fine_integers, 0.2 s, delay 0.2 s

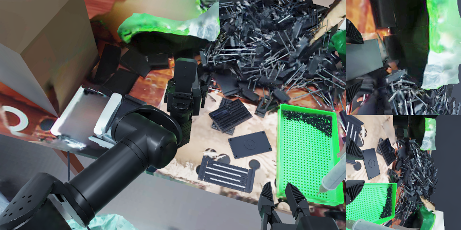R 315 -202 139, 89 -13 -43, -14 -99 0, 33. L 667 -66 12, 81 -21 -54, -24 -97 1, 57. Camera 155 17 770, 48 -3 -88, -7 -100 0
31468,-20216,13949,25929,-1859,16291,3269,66660,-6641,1173,26376,-3096,14320,5718

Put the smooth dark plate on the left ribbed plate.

31487,-20239,13963,25924,-1847,16288,3348,66782,-6639,4689,26331,-3213,14463,4760
